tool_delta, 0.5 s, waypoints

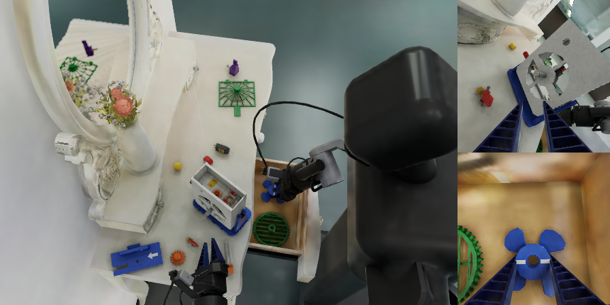R 165 1249 548, -51 86 9, 16 -1 99, 46. L -56 1034 293, -10 14 99, 67 -73 17, 31. Camera 1124, 0 87 49, 100 0 0

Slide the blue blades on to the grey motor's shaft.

R510500482500500500454 L500500500500500500501
